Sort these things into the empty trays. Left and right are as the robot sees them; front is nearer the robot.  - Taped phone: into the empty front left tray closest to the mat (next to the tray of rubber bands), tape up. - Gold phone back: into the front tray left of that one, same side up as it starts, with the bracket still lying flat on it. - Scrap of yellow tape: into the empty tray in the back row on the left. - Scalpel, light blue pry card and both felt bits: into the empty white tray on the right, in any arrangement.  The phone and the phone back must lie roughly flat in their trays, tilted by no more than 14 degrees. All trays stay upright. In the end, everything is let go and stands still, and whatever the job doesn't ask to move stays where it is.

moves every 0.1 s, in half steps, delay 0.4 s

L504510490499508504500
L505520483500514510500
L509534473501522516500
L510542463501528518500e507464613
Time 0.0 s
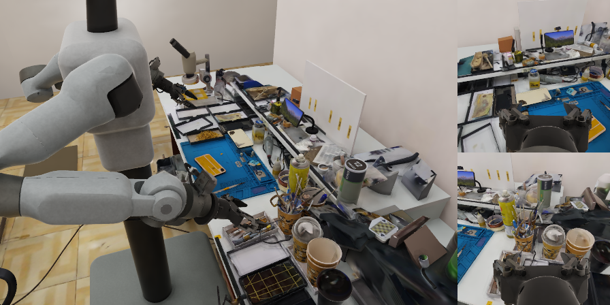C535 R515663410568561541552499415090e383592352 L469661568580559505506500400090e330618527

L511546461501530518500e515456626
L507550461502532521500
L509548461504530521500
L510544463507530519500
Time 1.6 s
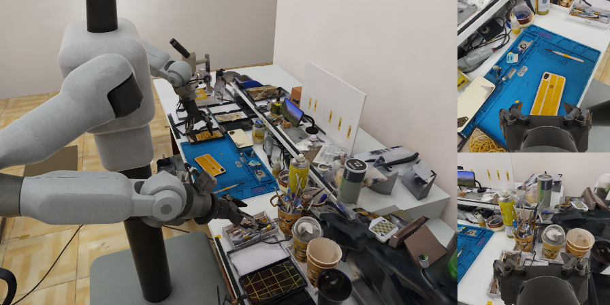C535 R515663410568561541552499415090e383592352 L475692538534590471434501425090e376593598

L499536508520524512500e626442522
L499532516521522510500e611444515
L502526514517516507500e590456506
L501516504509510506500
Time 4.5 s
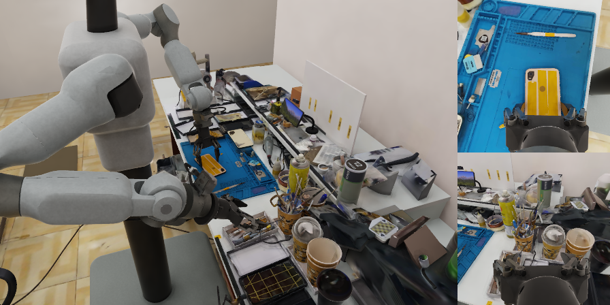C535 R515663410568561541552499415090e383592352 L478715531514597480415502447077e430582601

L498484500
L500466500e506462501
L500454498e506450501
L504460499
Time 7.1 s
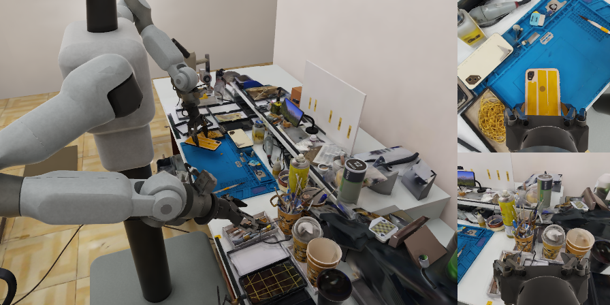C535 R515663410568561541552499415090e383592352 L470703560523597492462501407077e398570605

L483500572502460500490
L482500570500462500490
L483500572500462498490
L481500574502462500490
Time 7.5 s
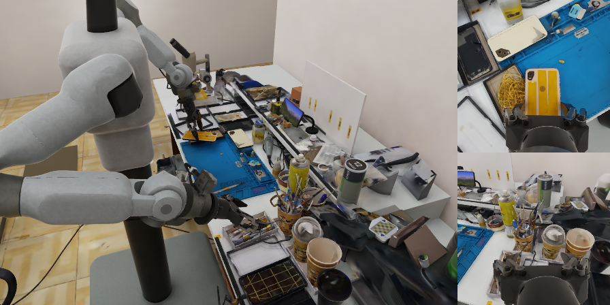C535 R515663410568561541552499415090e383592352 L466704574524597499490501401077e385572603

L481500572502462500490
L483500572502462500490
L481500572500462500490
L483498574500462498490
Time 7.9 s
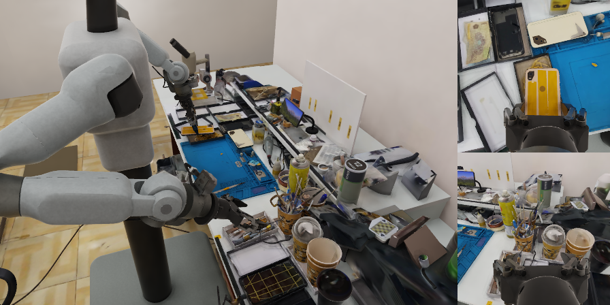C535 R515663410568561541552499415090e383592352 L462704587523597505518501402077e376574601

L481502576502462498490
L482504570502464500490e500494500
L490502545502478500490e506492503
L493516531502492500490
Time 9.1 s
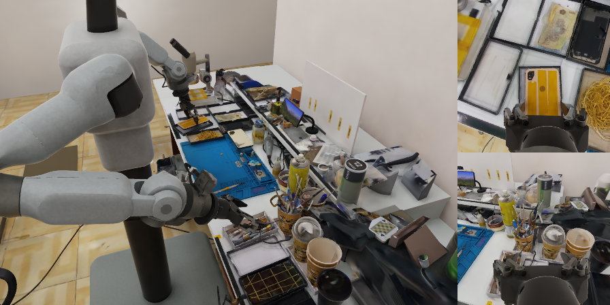C535 R515663410568561541552499415090e383592352 L456710614518597516560502420077e376574601

L496514501
L496514501
L496512501
L496506501500500500514
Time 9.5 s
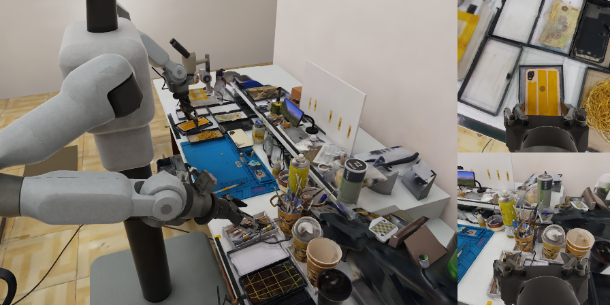C535 R515663410568561541552499415090e383592352 L456713614518597515560502420077e379574602

L498502502500500500506
L498502502
L496502501
L496502501
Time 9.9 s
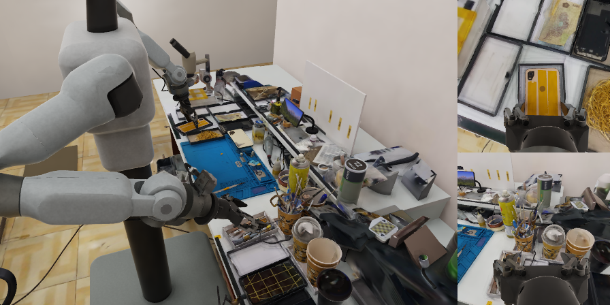C535 R515663410568561541552499415090e383592352 L456715614518597516560502420078e381574602

L496502501
L496502501
L496502501
L496502501
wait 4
L498484498
L498466498
L510454488501514496500
L522450479501530494500
L527458474501536496500
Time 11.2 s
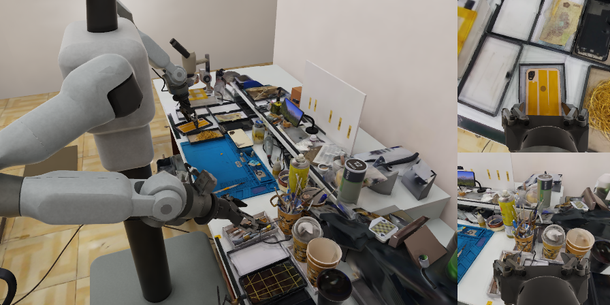C535 R515663410568561541552499415090e383592352 L454715614517597515560502420083e378574601

L535466476501538494500
L542480479501538494506
L544488483501538496506
L547492486501538496505
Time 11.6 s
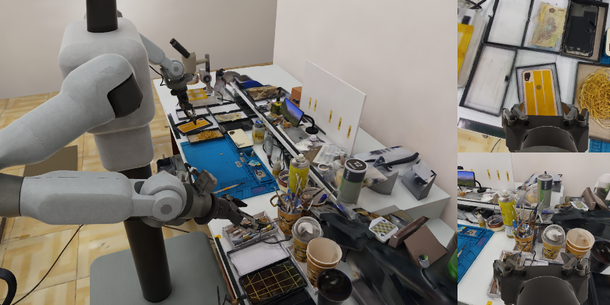C535 R515663410568561541552499415090e383592352 L456706612521597513544502410083e371575599

L547496488501536496500
L547496486501538496500
L545496485501538496500
L545496487501538496500
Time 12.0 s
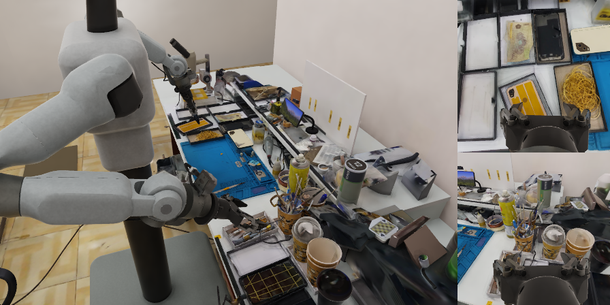C535 R515663410568561541552499415090e383592352 L464703607527596506517501401088e373575600

L545498487501538496500
L545498487501538496500
L543498487500538498500e541508507
L544498489500538498500e541510507
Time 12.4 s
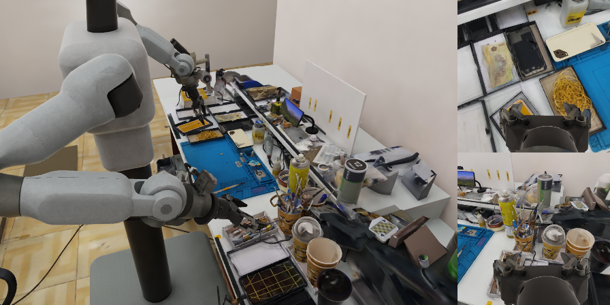C535 R515663410568561541552499415090e383592352 L473702603531595498488501401088e382573602

L549496488499536496500
L549494488499536496500
L547496488499538496500
L546498490499538496500
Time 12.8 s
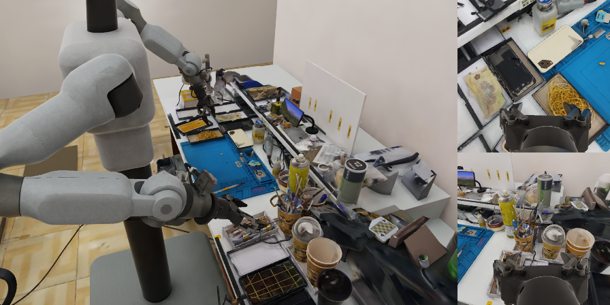C535 R515663410568561541552499415090e383592352 L481702600531594488460501408088e391573604

L546500492498538498500
L544502491498538498500
L544504491498536498500e562514494
L538506492498534498500e556518493
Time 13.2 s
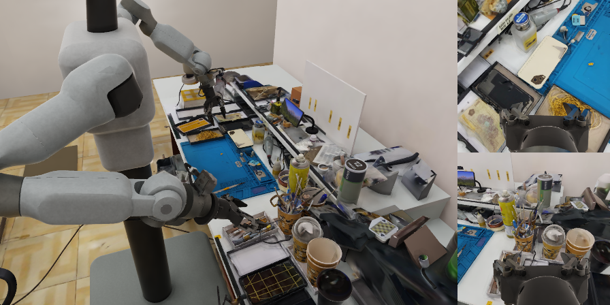C535 R515663410568561541552499415090e383592352 L490701596529593478436502423088e403574605

L538504492498528498500
L531502495500522498500
L518500499500512498500
L514502498498510500500
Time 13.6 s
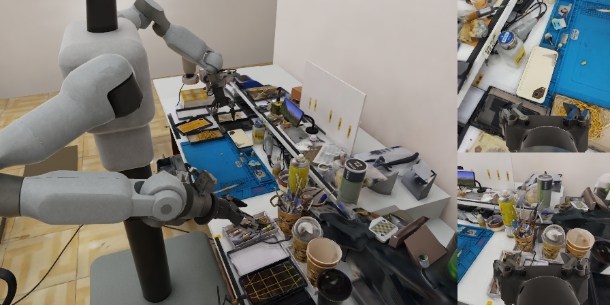C535 R515663410568561541552499415090e383592352 L498702594523592469417501444088e415575605

L515502495498512500500
L519502493500512498500
L515502496500510498500
L513502496500510500500
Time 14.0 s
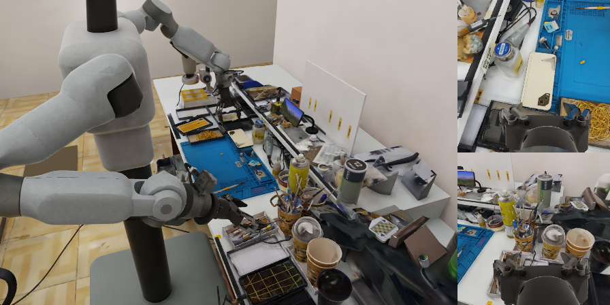C535 R515663410568561541552499415090e383592352 L501703593519592465411501454088e422577603

L515500496498510500500
L517500495498510500500
L511500498
L509500497
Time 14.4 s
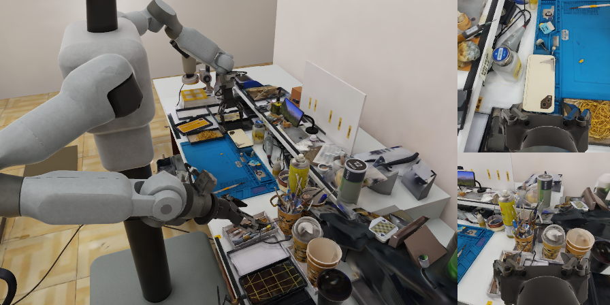C535 R515663410568561541552499415090e383592352 L504703592517592464408502461088e427578602

L504500499
L503498496
L505498497
L505498497
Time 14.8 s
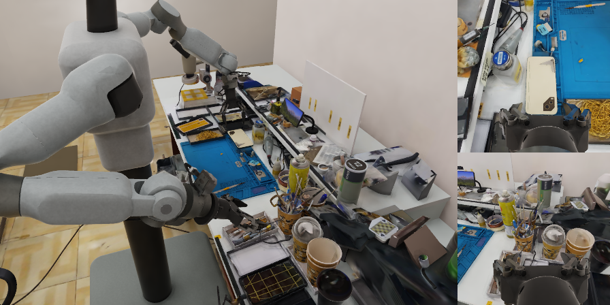C535 R515663410568561541552499415090e383592352 L506703592515592463406501465088e430579601

L505498497
L503498496
L503498496
L503498496
L503498496
L503498496
L502498498
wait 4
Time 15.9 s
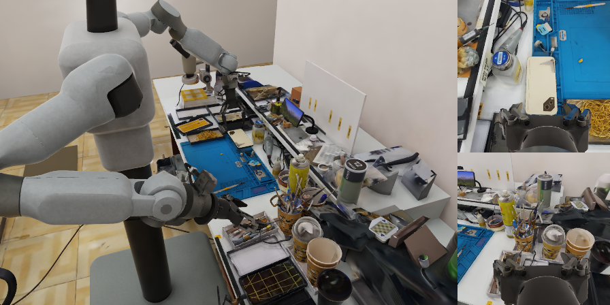C535 R515663410568561541552499415090e383592352 L506703592515591462406501465088e430579601

L505512495
L506524491
L502538488
L502544490500502500500
L501536496
L498526500
L499514504502498500476
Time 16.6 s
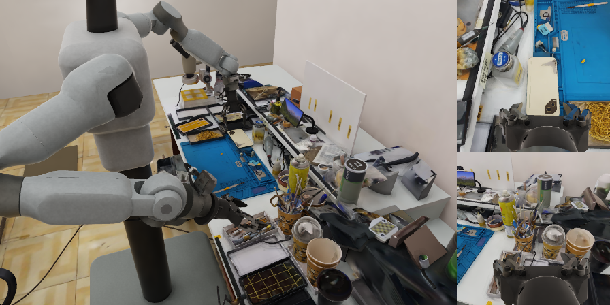C535 R515663410568561541552499415090e383592352 L507707590516591462406502465088e432581600

L498506500500500500476
L498502500500500502483
L498504500500500502487
L500502500500500500487
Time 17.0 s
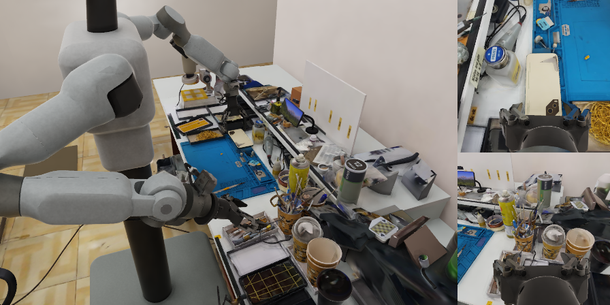C535 R515663410568561541552499415090e383592352 L507712590516591463406502466082e434584599

L498502500500500500487
L496494499
L496484501
L498468502
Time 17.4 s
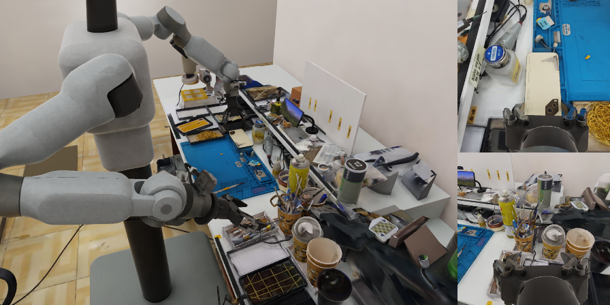C535 R515663410568561541552499415090e383592352 L508712590515591462406502466079e434584599

L500456502
L500462500
L498474500e481496507
L496490499e485504504
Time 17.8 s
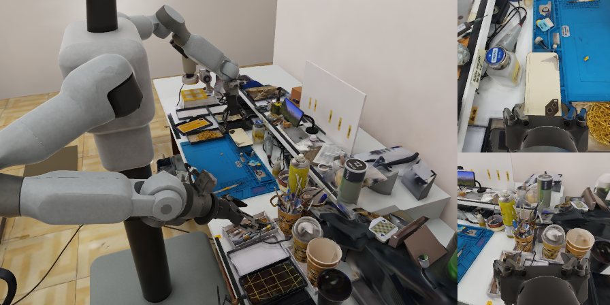C535 R515663410568561541552499415090e383592352 L507709590515591462406502466079e433582600

hold
L496502497
hold
hold
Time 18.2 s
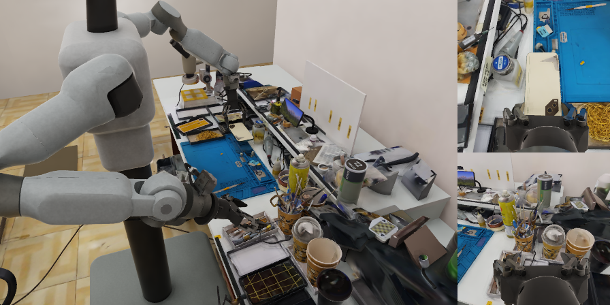C535 R515663410568561541552499415090e383592352 L508703590516591462406502466079e430580601

hold
hold
hold
hold
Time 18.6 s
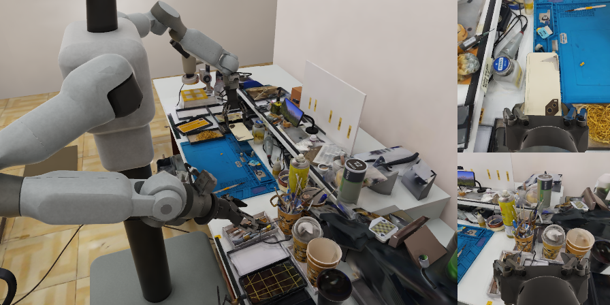C535 R515663410568561541552499415090e383592352 L507703590515591462406502466079e427580602

L483500505500492500490
L468500509500482500490
L450500518500472500490
L444500519500468500490
L439500524498468500490
L441500524498468500490
L442500529500466500490
L442500529500466500490
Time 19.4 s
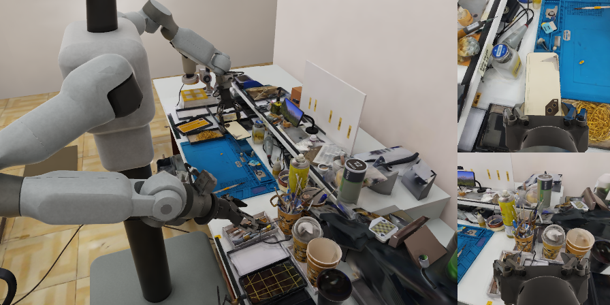C535 R515663410568561541552499415090e383592352 L498704594522592467414502449079e417578604

L444502529498466500490
L444502529498466500490
L440504530500466500490e427502489
L440502530500466500490e429500488
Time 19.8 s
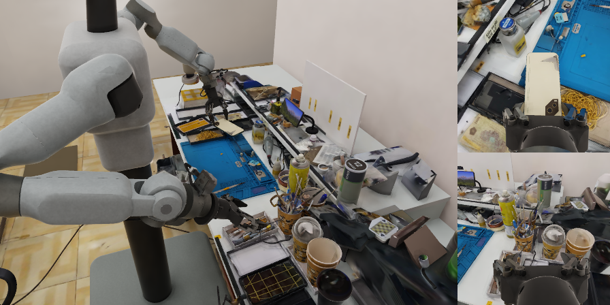C535 R515663410568561541552499415090e383592352 L487704600530592473430502429079e400577605

L442500531498466500490
L444500531498466500490
L442504533500466500490
L442504531500466500490
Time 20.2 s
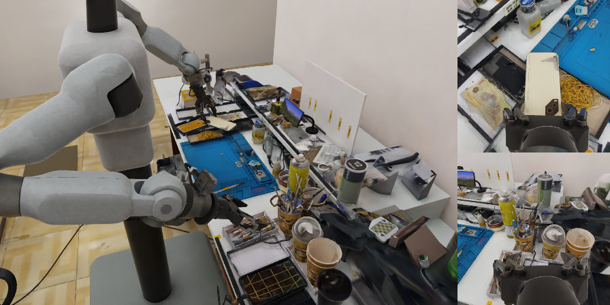C535 R515663410568561541552499415090e383592352 L475704607536592482450502413079e386576603

L440504532500466502490
L441504534500466502490
L445506539500466500490
L446508541500466500490
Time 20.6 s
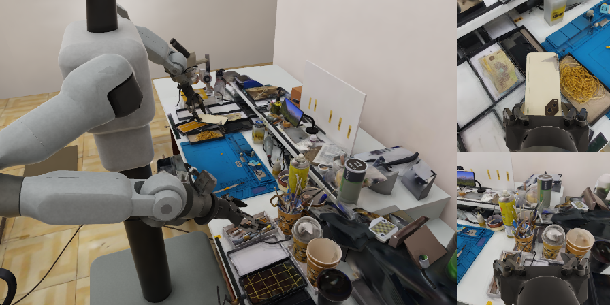C535 R515663410568561541552499415090e383592352 L464704615540591491474502403079e374574600

L449510548500464502490
L452510553500464502490
L456510557500466500490
L455510559502466500490e502488500
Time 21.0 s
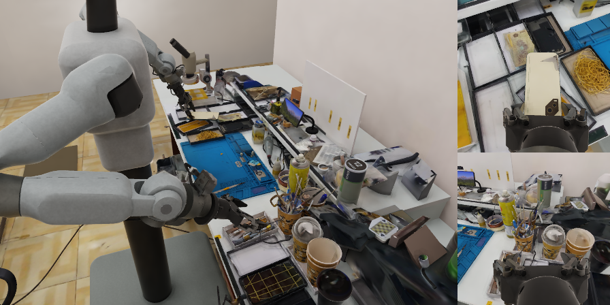C535 R515663410568561541552499415090e383592352 L453705623541591501500502400079e367572597

L463510559502476500490e511492506
L473512550500486502490
L486508534500492500490
L487512528
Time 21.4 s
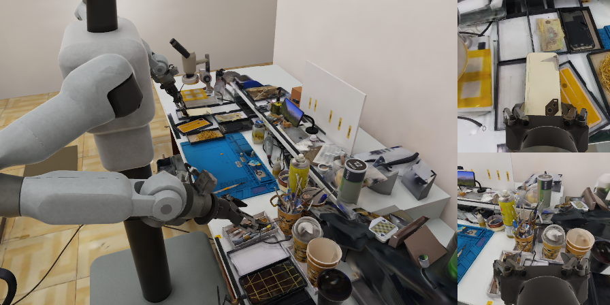C535 R515663410568561541552499415090e383592352 L445706634539591512526501403079e365571596

L489518527
L491516529
L491510517
L495512507
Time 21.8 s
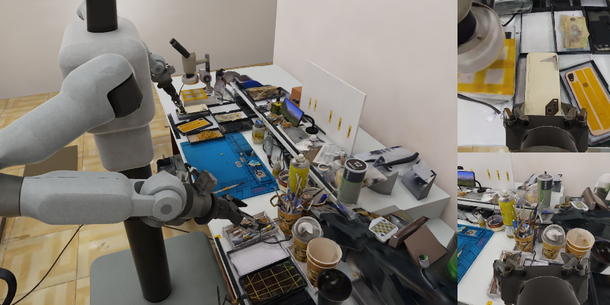C535 R515663410568561541552499415090e383592352 L441708641538591514532501405079e367571597

L498518502
L500518500
L498514502
L497514504
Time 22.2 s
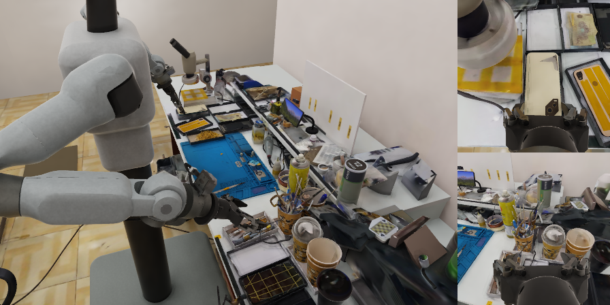C535 R515663410568561541552499415090e383592352 L440711645538591514532501405079e370572599

L497514504
L498514502
L498510502
L498506502502500500514
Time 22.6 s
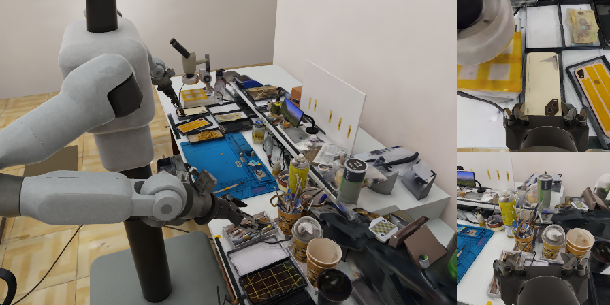C535 R515663410568561541552499415090e383592352 L440714645538591514532501405079e372573599

L498504500502500502506
L498504498
hold
hold
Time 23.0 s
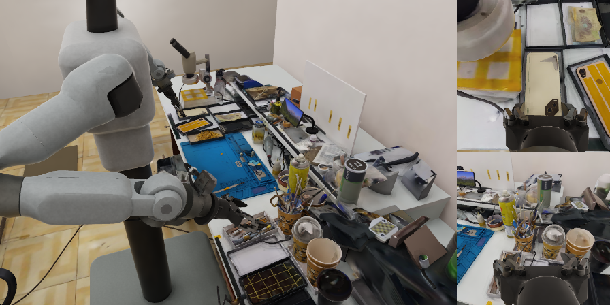C535 R515663410568561541552499415090e383592352 L440715646538591514532502405080e373573600

hold
hold
hold
hold
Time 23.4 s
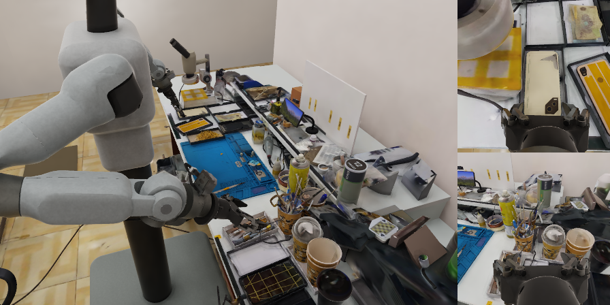C535 R515663410568561541552499415090e383592352 L440716645537592514532502405085e372573599

hold
L498484500
L494468499
L498450486498496498500
L505442470498492500500
L520454453498490500500
L537470439498490500500
L541488430498490502460
L542494432498492502460
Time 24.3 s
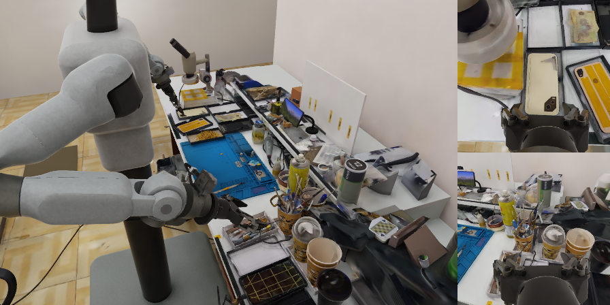C535 R515663410568561541552499415090e383592352 L438707643535592516535502406085e366571597

L538498432496492501460
L540498432498490500462e517494509
L540498432498490502474e521496510
L537500429495492503486
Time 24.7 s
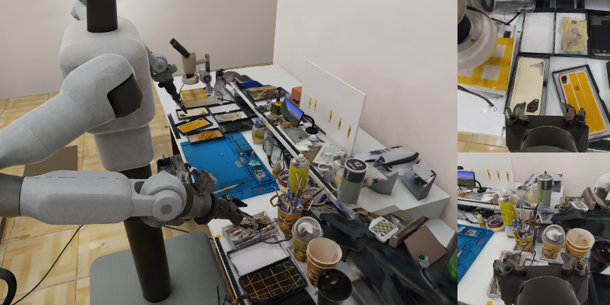C535 R515663410568561541552499415090e383592352 L444704632532593518543503410055e362569595

L538500433498492502500
L538500433498492502500
L538500432496492501500
L538498435498490502500
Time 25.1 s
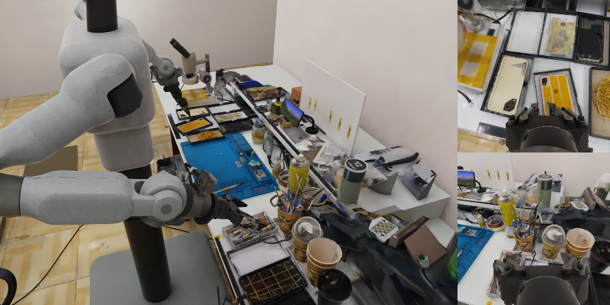C535 R515663410568561541552499415090e383592352 L452704620529594520551502414018e365569597

L538498435498490502500
L538500432496492501500
L536500435498492502500
L536498435498490502500
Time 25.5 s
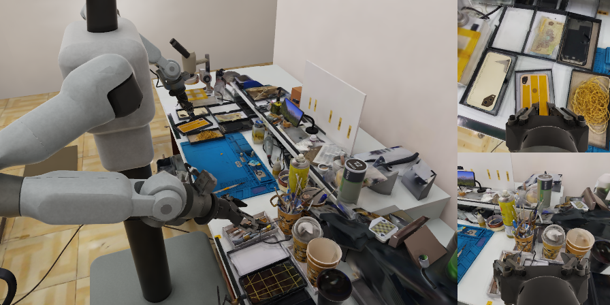C535 R515663410568561541552499415090e383592352 L459704608526594521558503418017e371572599

L538498433496490501500
L540498436498490500500
L537498437498490500500
L536498435496492501500e544536506
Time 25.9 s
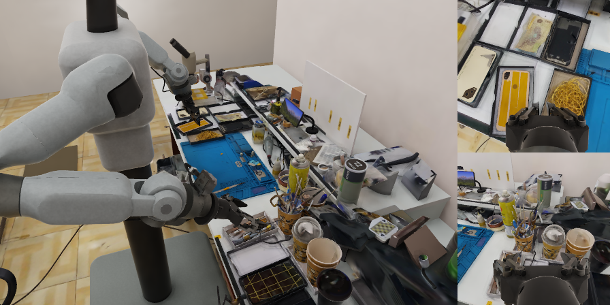C535 R515663410568561541552499415090e383592352 L466704595522595522564502423017e379576602

L535500437498492502500e544540504
L536500435498490502500
L534500435496490501500
L535500439496490501500
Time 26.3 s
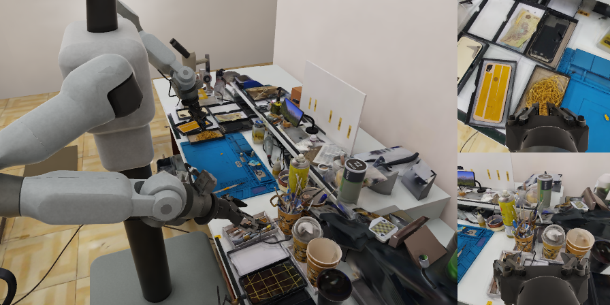C535 R515663410568561541552499415090e383592352 L473704583520596522570502428017e390581604

L535502439498490502500
L537504439498490502500
L532508445498490502500
L526510458498490502500e539538486
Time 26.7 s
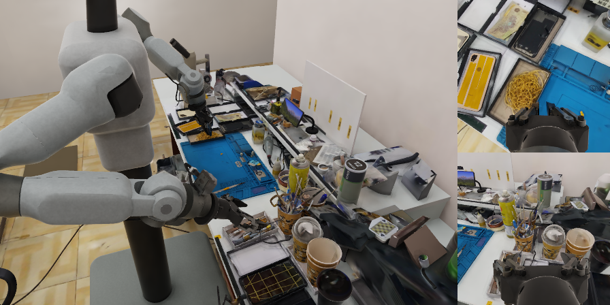C535 R515663410568561541552499415090e383592352 L480704570516596522575502434017e401588604

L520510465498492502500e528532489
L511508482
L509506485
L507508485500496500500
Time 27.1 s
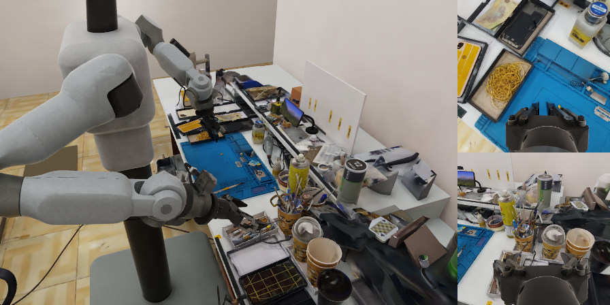C535 R515663410568561541552499415090e383592352 L487705559514597521580502440017e412594602

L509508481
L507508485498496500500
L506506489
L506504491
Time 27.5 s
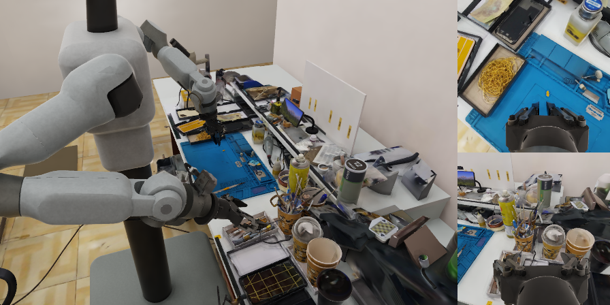C535 R515663410568561541552499415090e383592352 L489706555513597521581502442017e416598600

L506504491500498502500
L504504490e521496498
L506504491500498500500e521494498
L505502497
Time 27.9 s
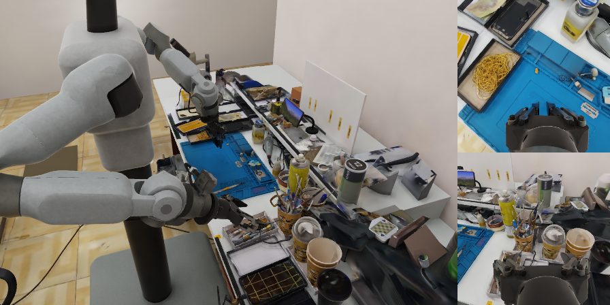C535 R515663410568561541552499415090e383592352 L491707553513597521582501443017e419600599

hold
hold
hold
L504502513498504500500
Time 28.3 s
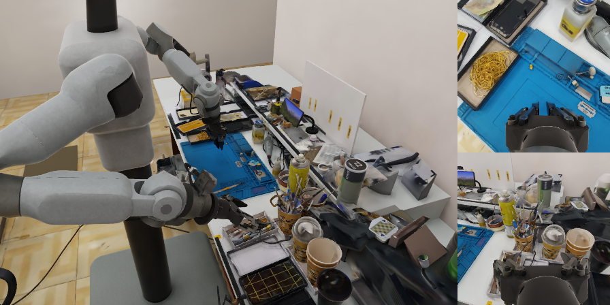C535 R515663410568561541552499415090e383592352 L492708551512597521583502444017e422599599

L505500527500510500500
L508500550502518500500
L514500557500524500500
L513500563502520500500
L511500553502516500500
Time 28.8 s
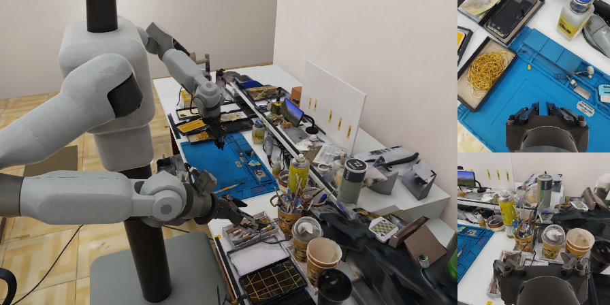C535 R515663410568561541552499415090e383592352 L492708553513597520581502441017e421598600

L507500540500514500500
L503500527500508500500
L502500523502506500500
L503500519500508500500
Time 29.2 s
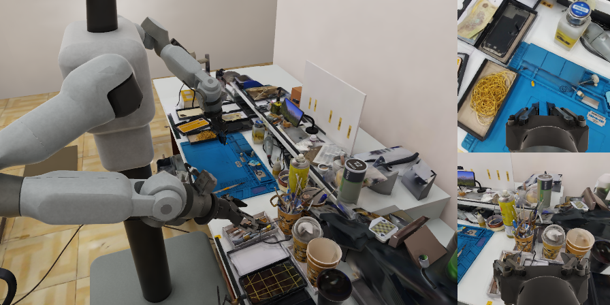C535 R515663410568561541552499415090e383592352 L495708563516597518570502429017e416594601

L502500521500508500500
L502500521502506500500
L502500514500504500500
L502500514500504500500
